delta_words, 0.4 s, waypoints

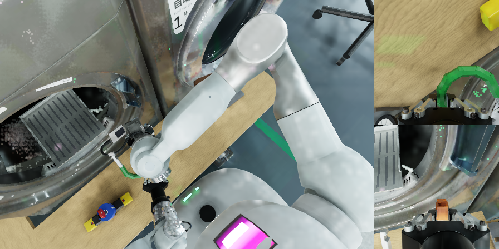R -183 768 232, -30 83 47, 85 1 53, 24. L -147 872 116, -33 52 79, -91 -39 -12, 18. Camera 1180, 0 95 31, 100 0 0

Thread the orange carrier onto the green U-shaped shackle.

R right 2 down 10 near 2 close 16 L right 17 down 18 away 15 tipaway 2 ccw 1 tipleft 1 close 16
